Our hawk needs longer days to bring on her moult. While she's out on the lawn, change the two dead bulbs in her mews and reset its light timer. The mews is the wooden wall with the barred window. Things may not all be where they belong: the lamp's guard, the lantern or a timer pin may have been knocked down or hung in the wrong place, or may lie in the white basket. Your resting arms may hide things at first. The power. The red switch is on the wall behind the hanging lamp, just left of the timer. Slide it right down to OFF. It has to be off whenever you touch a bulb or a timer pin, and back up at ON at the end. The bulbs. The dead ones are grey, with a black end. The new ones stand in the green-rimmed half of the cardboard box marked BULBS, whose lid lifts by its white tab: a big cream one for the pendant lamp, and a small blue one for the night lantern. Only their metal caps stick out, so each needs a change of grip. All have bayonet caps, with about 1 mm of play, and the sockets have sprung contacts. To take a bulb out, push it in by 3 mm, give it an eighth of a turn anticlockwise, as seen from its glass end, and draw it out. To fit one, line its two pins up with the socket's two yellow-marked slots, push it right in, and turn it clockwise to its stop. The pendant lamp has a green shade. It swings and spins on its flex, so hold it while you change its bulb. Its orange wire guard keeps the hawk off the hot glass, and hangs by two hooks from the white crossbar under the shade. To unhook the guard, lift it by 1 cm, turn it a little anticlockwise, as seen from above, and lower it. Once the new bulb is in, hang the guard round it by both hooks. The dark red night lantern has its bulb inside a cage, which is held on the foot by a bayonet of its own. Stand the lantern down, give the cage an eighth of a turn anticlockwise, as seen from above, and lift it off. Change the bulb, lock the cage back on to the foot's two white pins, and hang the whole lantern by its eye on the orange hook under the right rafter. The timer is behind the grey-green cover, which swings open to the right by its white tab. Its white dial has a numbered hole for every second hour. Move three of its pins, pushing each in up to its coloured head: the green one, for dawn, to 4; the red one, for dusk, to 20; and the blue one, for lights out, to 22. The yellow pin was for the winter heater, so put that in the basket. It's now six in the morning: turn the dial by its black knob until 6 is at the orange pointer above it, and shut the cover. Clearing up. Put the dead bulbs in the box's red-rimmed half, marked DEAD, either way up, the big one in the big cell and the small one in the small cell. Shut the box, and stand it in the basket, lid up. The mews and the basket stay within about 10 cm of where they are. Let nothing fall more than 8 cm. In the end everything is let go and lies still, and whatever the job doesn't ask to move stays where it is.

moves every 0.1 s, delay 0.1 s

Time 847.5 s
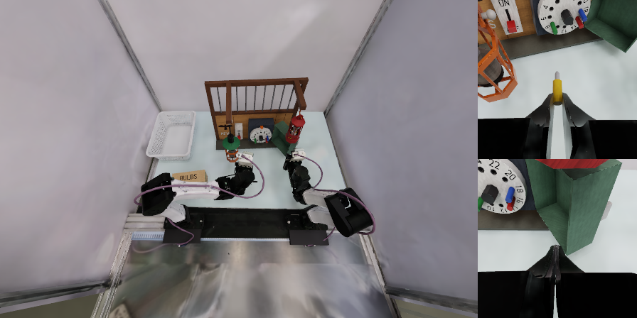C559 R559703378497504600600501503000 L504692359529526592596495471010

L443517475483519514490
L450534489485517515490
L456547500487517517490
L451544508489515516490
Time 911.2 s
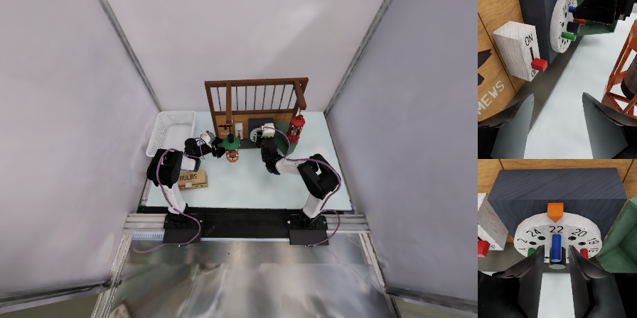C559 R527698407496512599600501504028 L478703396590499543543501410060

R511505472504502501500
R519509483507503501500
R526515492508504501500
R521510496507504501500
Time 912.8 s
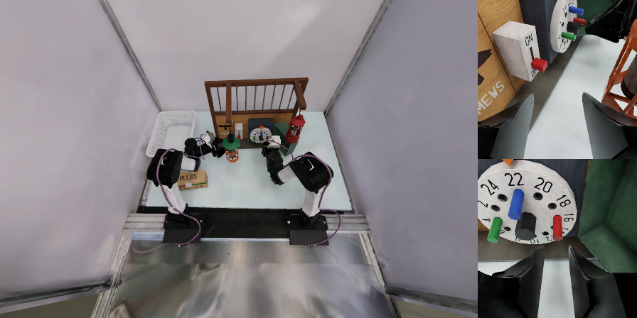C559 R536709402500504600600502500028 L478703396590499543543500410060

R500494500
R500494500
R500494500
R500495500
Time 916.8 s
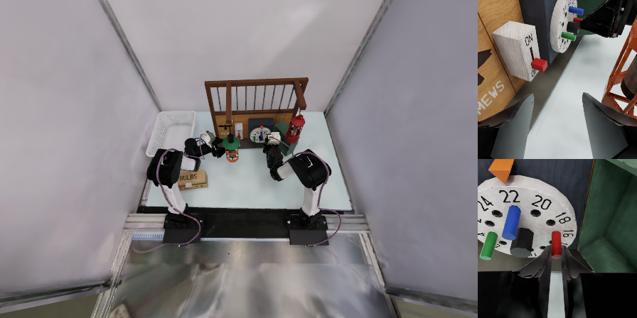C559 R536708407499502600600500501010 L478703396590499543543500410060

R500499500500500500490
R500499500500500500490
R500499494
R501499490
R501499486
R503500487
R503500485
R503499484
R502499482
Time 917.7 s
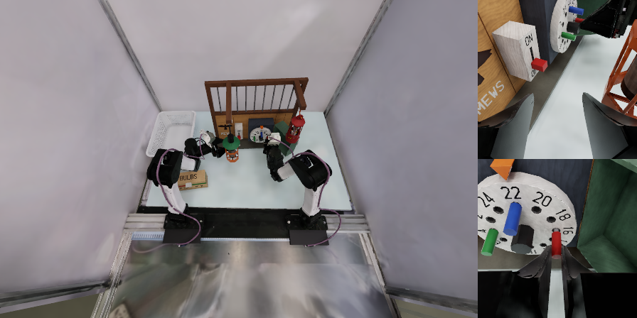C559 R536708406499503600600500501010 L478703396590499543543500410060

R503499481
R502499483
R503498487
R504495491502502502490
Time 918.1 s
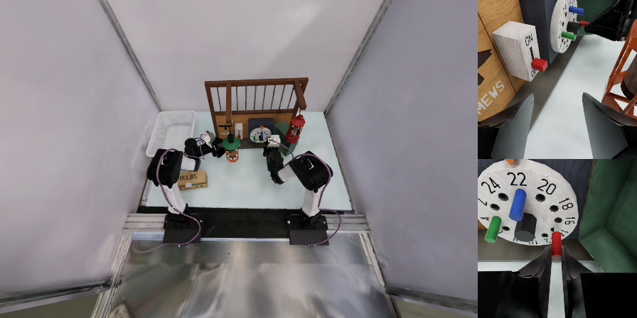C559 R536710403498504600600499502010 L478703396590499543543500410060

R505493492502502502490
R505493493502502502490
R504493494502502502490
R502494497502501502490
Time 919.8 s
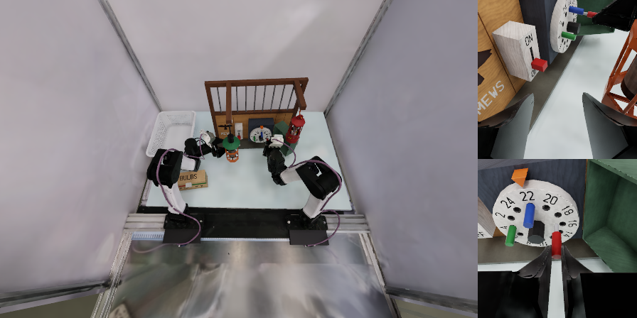C559 R534703399499504600599511501010 L478703396590499543543500410060

R491491507496500506490
R493495509497500503490
R495499512497500501490
R496501514
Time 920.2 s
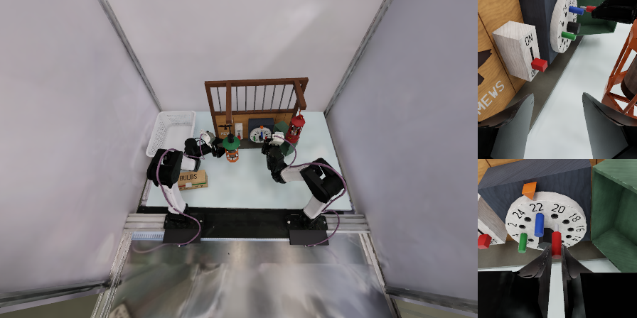C559 R532699400498506600598518501010 L478703396590499543543500410060

R497501513
R496503510
R497506508497499498490
R498507508497499498490
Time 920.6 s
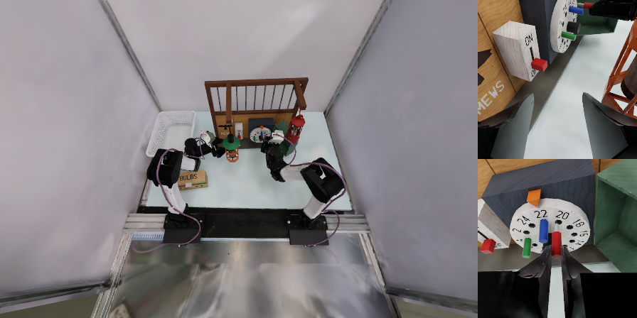C559 R532698401498505600598519501010 L478703396590499543543500410060

R498507508497499498490
R498506508498499498490
R499506507
R500506504
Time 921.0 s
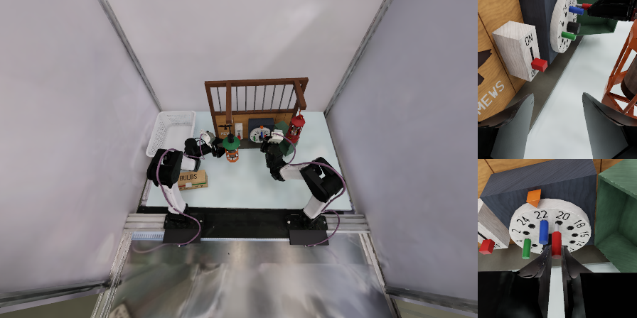C559 R531698402498506600598519500010 L478703396590499543543500410060

R500504502
hold
hold
hold
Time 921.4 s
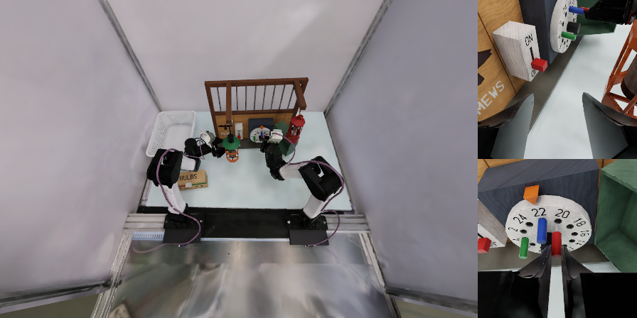C559 R531700403498508600598518501010 L478703396590499543543500410060

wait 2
R501499500502500500490
R502498499504500500490
R503497499506500501490
R503497498507500501490
R504499496505500500490
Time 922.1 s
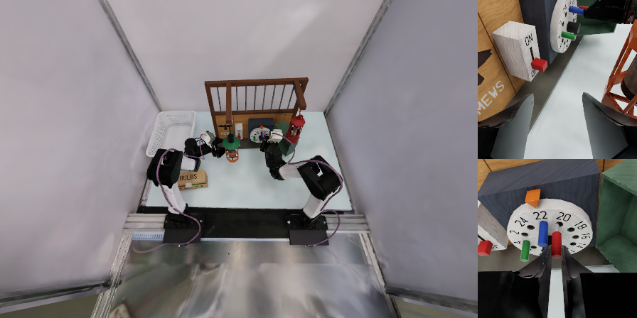C559 R531699403498505600598519501010 L478703396590499543543500410060

R504500496504500499490
R504500496
R504501496
R504501496
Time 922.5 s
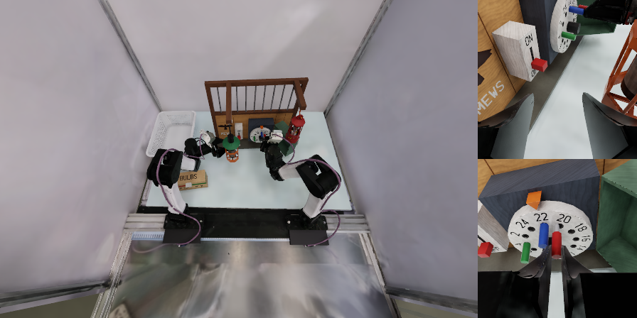C559 R531699404498502600598519502010 L478703396590499543543500410060

R503502496
R502504496
R501504498
R500504499
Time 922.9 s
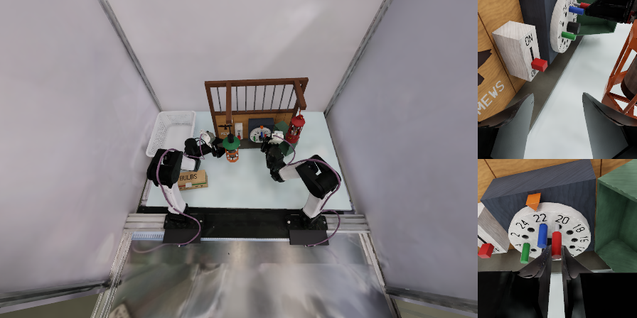C559 R532698403498500600598519502010 L478703396590499543543500410060

R500503499
R500503499
R500503499
R499502499
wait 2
R500503500498499500490
R500505501
R500505501
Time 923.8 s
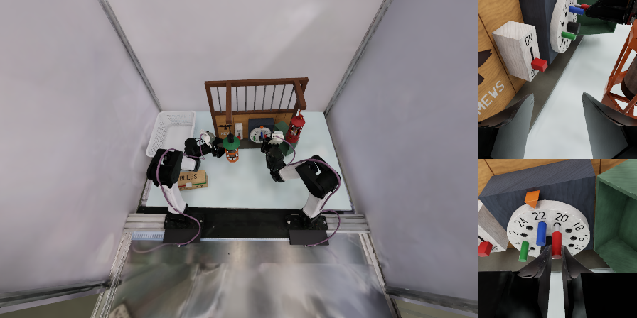C559 R532699403498501600598518502010 L478703396590499543543500410060

R500503501
R500503501
R500503501
R500502501
R500502501
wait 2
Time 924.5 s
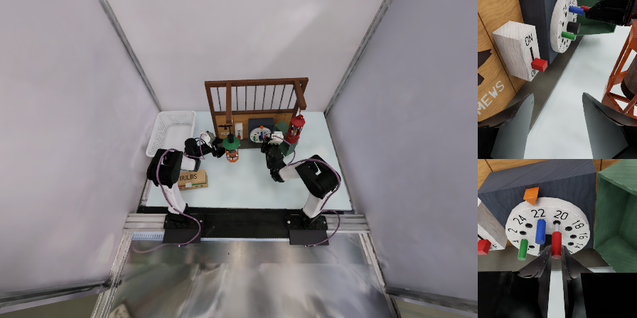C559 R532700403497502600598518502010 L478703396590499543543500410060

hold
hold
hold
hold
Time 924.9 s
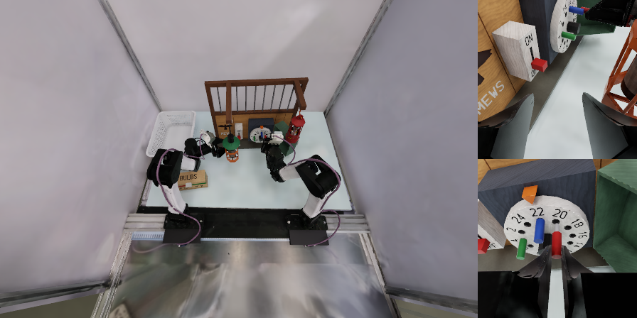C559 R532700403497502600598518502010 L478703396590499543543500410060

hold
R499499501
R498499502499500500490
R498499502
R498498502
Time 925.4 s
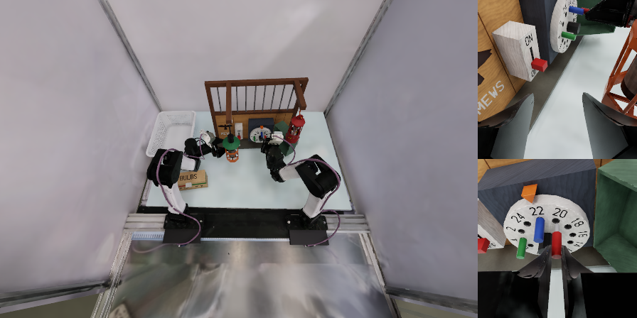C559 R532701403497503600598518502010 L478703396590499543543500410060

R498495503
R498493503
R498492503
R498492503
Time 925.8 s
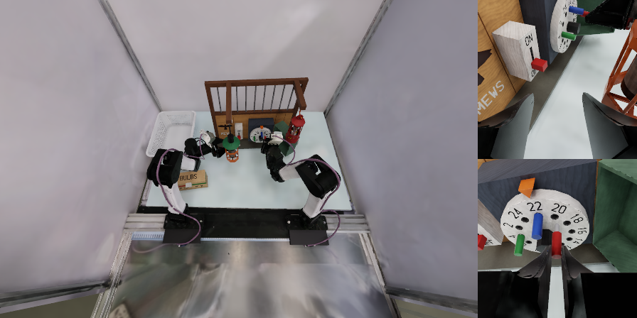C559 R532702403497505600599517502010 L478703396590499543543500410060

R499494502
R500496501
R500498500
hold
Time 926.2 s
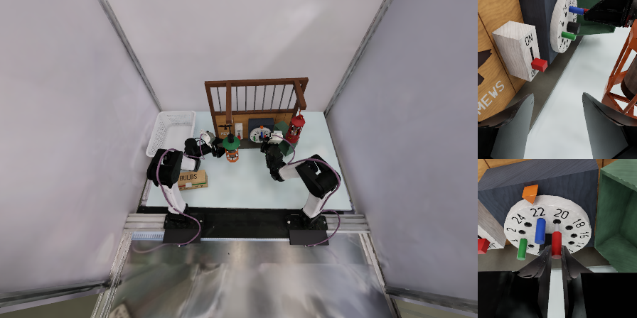C559 R531701403497504600598518502010 L478703396590499543543500410060

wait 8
R500497499502500500490
R501496499
R501496499
R501498499
R501499499
R501499499
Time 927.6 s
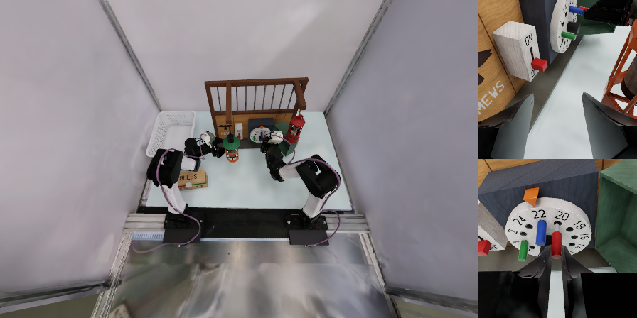C559 R531700403497503600598518502010 L478703396590499543543500410060

hold
hold
R501501498
R501501498
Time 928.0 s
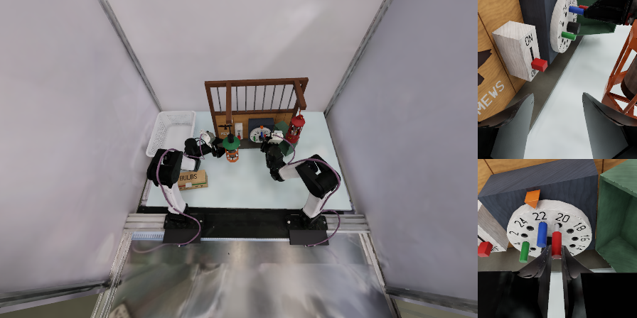C559 R531699403497502600598519503010 L478703396590499543543500410060

R501502498
R501503498
R501503498
R501503498
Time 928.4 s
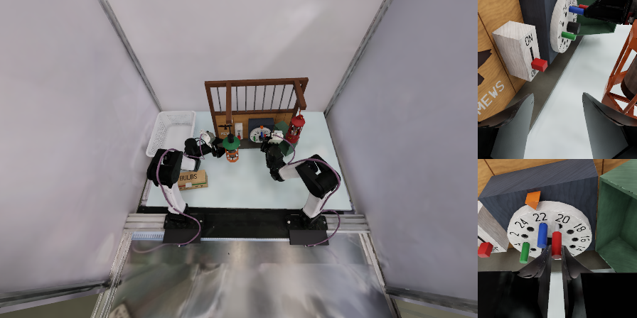C559 R531699403497501600598519503010 L478703396590499543543500410060

R501503498
R500502499
hold
hold
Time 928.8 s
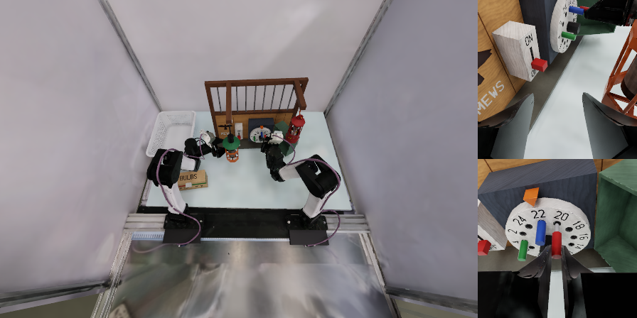C559 R532700403497502600598518503010 L478703396590499543543500410060

hold
R499500501
R499502502499499500490
R499502503
R500501504
R500501505
R501501505498500500490
R501500506
R500500507
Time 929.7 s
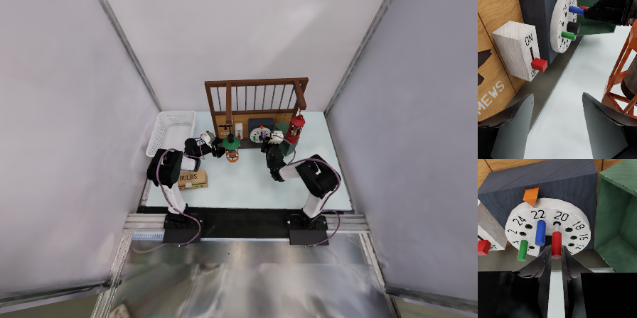C559 R532700403496502600598518503010 L478703396590499543543500410060

R500498507
R499496506
R498495506
R498495506
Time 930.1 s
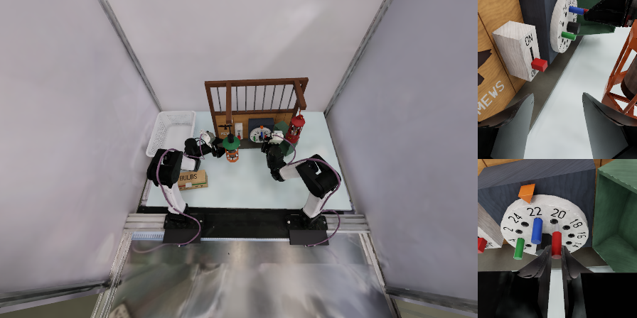C559 R532701403497504600599517503010 L478703396590499543543500410060

R498494506
R498494506
R498495505
R498495505
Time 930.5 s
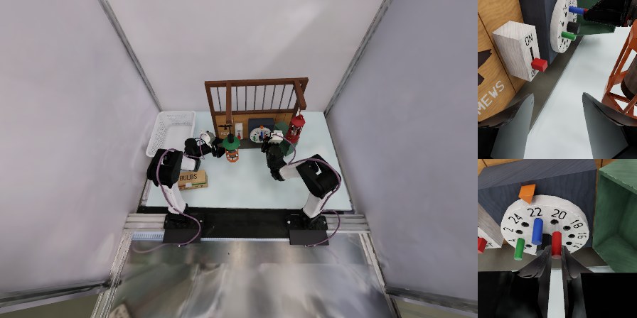C559 R532701404496505600599516503010 L478703396590499543543500410060

R498495505
R498495505
R498495505
R498495505
R498495505
R498495505
R498495505
R498495502
R498496499
R499496499
R499496496500500500490
R499496493
R499497493
R498499494
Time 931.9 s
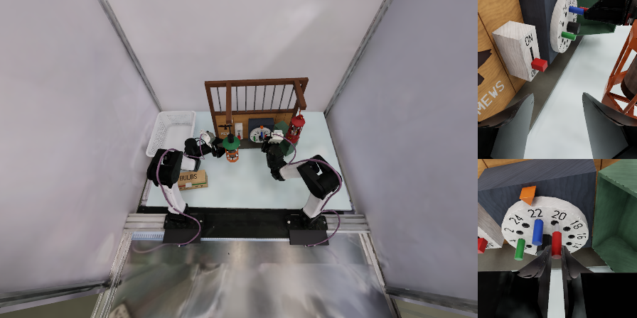C559 R532700403496504600599517503010 L478703396590499543543500410060

R498503494
R498505495
R499505495
R499505495
R500505495
R500505495
R500504496
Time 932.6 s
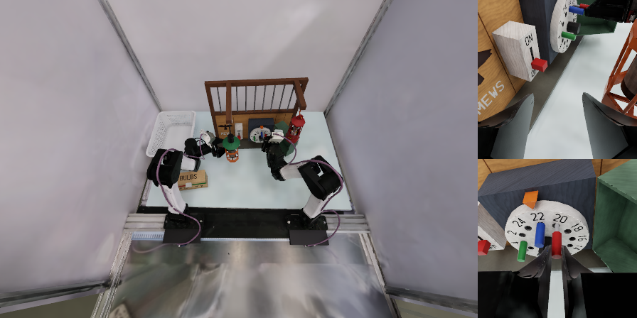C559 R532699403496504600599517503010 L478703396590499543543500410060

R501504497
R502502498
R502501499
hold
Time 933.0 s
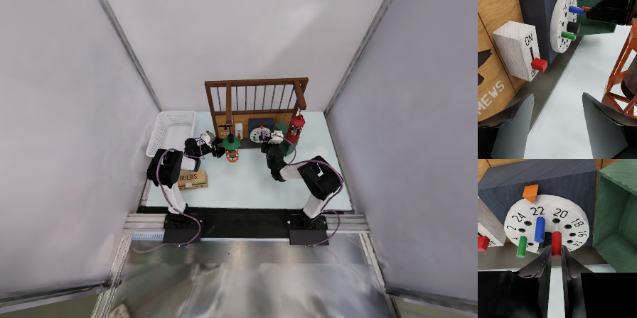C559 R532700402496505600599516503010 L478703396590499543543500410060

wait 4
R499500502
R497500503499500500490
R498500503
R498501503
R497499503
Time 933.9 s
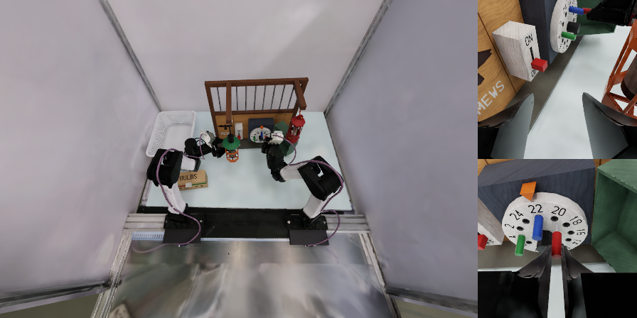C559 R532701402497506600599516502010 L478703396590499543543500410060

R497498503
R497498503
R497498503
R497497503
R497497503
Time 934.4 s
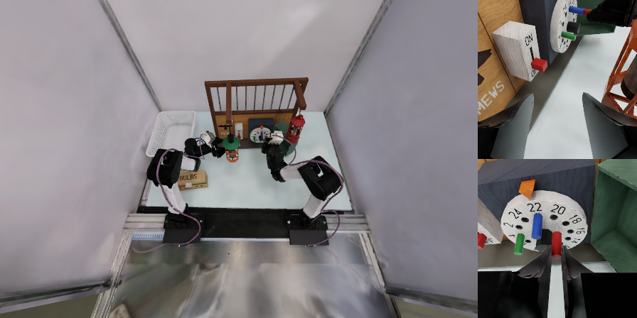C559 R532701402497506600599516502010 L478703396590499543543500410060

R498497503
R499499502
hold
hold
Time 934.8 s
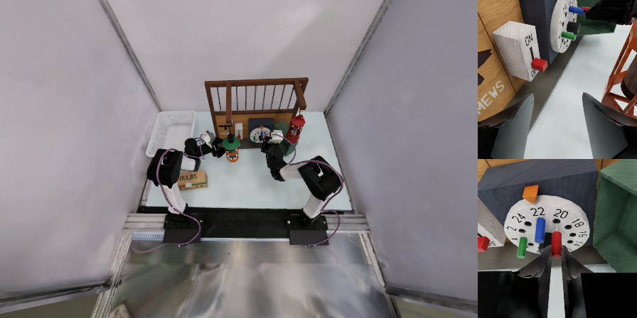C559 R532700402497506600599516502010 L478703396590499543543500410060

hold
R499501501
R499501502498501500490
R499501502
R500503501
R501504500
R501504499
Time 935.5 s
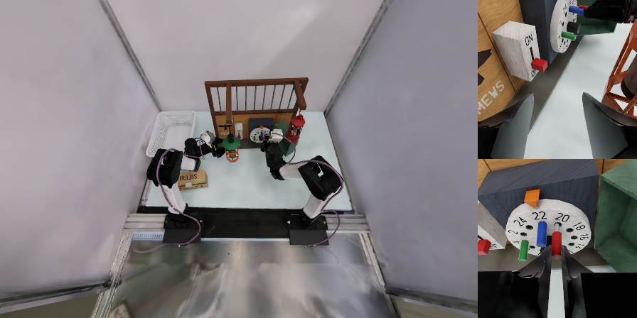C559 R531699403497506600599517502010 L478703396590499543543500410060

R501503499
R501502499
hold
hold
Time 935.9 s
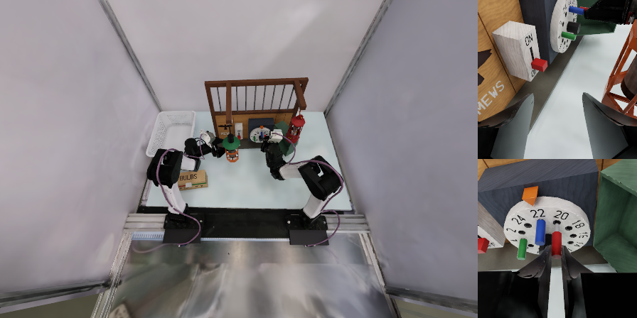C559 R532700403498507600599516501010 L478703396590499543543500410060

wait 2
R500501500
R500502501499501500490
R500502502
R499501503498501499490
R499500503
R498499504
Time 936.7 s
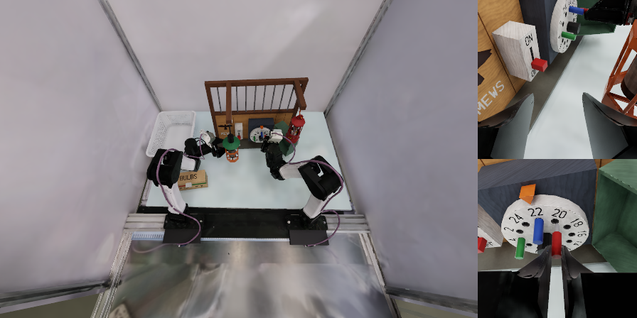C559 R532701403498508600599516500010 L478703396590499543543500410060

R498498504499501500490
R498497504
R498497504
R499497504
